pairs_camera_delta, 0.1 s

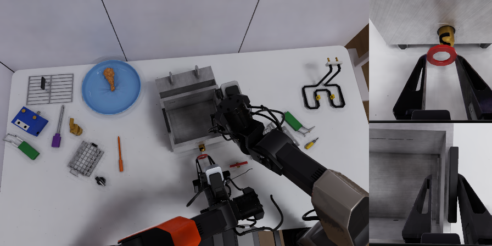R 106 -46 727, -20 -45 87, 96 -28 7, 25. L 57 111 777, -25 -72 64, 96 -26 9, 32. Camera 837, 0 -27 -96

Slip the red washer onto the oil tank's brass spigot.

R: position x=+4 y=-1 z=+8 rotation rx=-0.9 ry=+1.6 rz=+0.0 grip=+1 | L: position x=+0 y=+0 z=+0 rotation rx=+0.0 ry=+0.1 rz=+0.0 grip=-32
